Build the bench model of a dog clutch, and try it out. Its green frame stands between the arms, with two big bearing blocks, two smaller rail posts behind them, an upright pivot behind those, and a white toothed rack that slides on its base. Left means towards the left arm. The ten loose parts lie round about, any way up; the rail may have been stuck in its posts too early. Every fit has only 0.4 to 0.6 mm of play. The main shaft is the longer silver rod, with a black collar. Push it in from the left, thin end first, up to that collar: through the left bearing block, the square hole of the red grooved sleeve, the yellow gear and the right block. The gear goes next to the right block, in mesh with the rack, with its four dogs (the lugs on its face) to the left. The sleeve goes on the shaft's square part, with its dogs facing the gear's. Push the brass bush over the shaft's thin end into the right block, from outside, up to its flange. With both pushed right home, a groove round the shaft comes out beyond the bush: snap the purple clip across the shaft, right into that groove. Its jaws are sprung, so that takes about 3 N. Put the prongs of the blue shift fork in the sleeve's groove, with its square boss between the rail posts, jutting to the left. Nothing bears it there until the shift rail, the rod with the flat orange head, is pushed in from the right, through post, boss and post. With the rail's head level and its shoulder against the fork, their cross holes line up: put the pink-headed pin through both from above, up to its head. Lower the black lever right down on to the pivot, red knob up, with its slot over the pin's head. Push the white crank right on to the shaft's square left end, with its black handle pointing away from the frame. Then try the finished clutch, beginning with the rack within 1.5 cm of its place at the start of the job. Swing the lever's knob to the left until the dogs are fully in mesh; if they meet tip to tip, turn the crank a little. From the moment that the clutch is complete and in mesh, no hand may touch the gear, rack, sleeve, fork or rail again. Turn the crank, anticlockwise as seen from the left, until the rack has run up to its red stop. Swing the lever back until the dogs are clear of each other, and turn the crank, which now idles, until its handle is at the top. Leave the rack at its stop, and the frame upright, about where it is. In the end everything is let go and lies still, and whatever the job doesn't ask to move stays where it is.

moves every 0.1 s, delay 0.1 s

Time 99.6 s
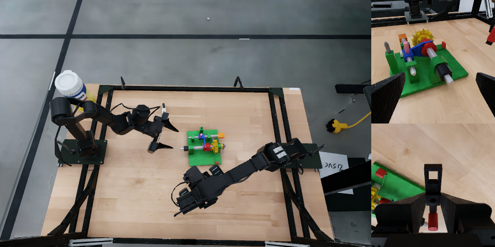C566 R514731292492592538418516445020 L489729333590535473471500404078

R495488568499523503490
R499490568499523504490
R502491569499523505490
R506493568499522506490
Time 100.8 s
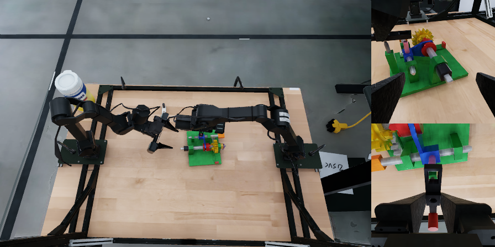C566 R519728350506592538401502511020 L488729333589535473471500404078

hold
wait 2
R500503500500499500507
R500507500
R500508500
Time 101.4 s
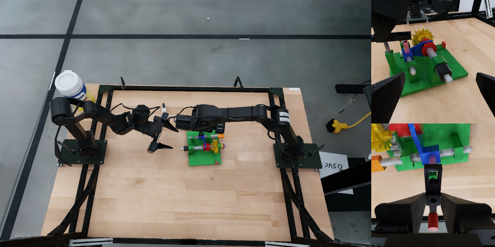C566 R519729350506592538401502511020 L488729333589535472471500404078

R500508500
R500510500
R500512500
R499513500
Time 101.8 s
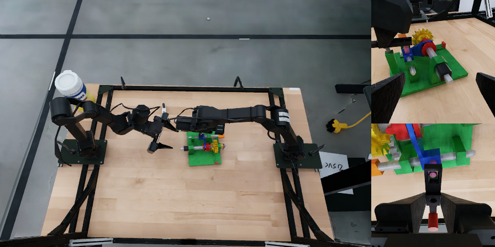C566 R519732350505592538401501511020 L488729333589535472471500404078

R499512500
R499507500
R500503500
hold
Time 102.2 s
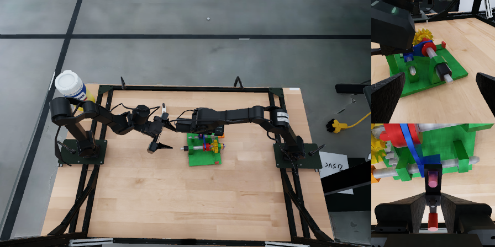C566 R519735350505592538401501511020 L488729333589535472471500404078

hold
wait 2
R500501500500500500514 L503499505504499502500
R500500500500500500512 L506498510508498503500
R500493499500500499508 L509501521518497508500
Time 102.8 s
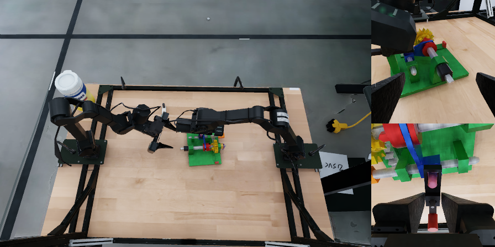C566 R519736350505592538401501511027 L489729334589537474471502404078

R500484497 L510504529526496513500
R510475493 L506509533531498518493
R521472490 L502512533532501520493
R529480491 L496514531531504522488
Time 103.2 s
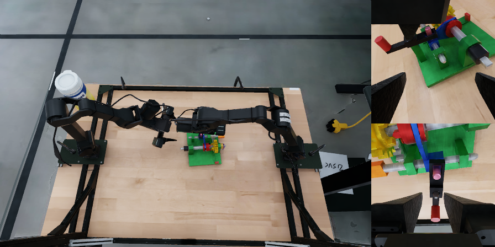C566 R521729348506592538401502510031 L492732345580559493470531410074

R532491492 L492515530531506524492
R526498495 L488513528529508525488
R517500497 L485513528527510526492
R508500499 L483511525524513527490
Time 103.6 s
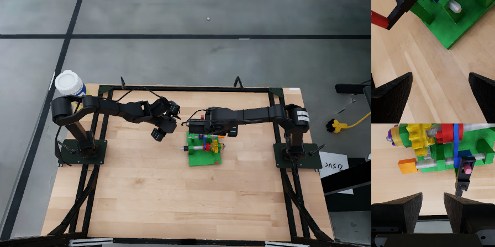C566 R532725345506592538401502510031 L488737357558580515447551433060

R503499499 L482509524523514528494
R500499500 L481505523522515529490
L480503523520516530493
L479500521517517530500
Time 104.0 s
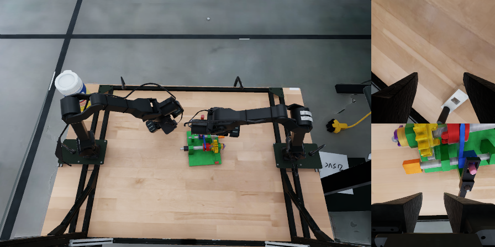C566 R533725345506592538401502510031 L481740366530589533417542463048

L479499520515517530500
L483500518512515526500
L486501515510513522500
L491504511506509515500
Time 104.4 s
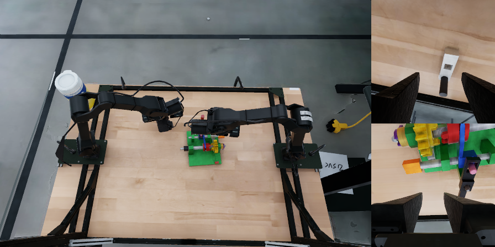C566 R533725345506592538401502510031 L474740374506588547401512490046

L494507509503506510500
L497506505501502504500
L499502501
hold
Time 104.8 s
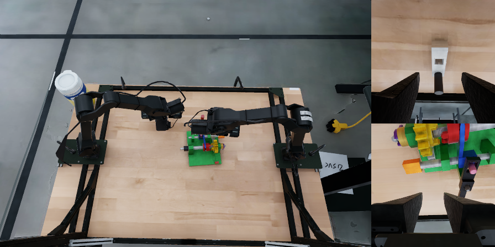C566 R533725345506592538401502510031 L472742377499587550400500498046

hold
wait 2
L500508504
L500516507
L500519507501501500500
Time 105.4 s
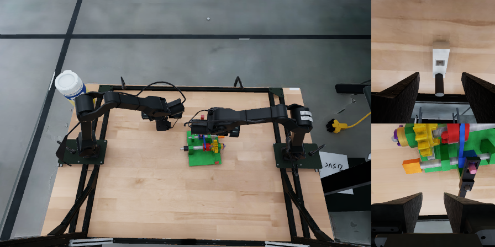C566 R533725345506592538401502510031 L472744378499586550400501497046

L500518506
L500515504
L500513503
L500507502500500500462
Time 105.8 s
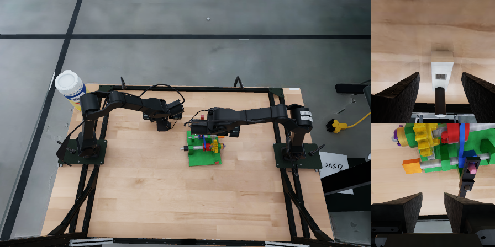C566 R533725345506592538401502510031 L472751380500586551400501498046

L500503500500500501462
L500501500500500501475
L501500500500500500489
L501500500499500500489
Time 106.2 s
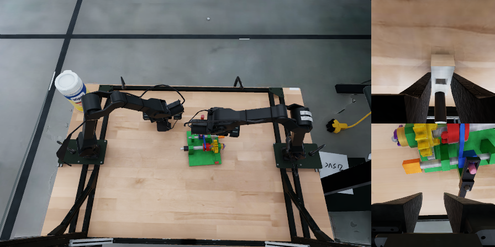C566 R533725345506592538401502510031 L471752380499586551400500498020

L500501500499500500489
L502493497500498497490
L504484495500496494490
L511481488498490484490
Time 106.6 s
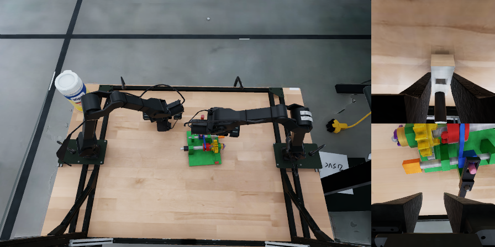C566 R533725345506592538401502510031 L472750380500586551400502496020

L515483482496486477490
L518489476494482471490
L519492473492481469490
L518494472489481469490
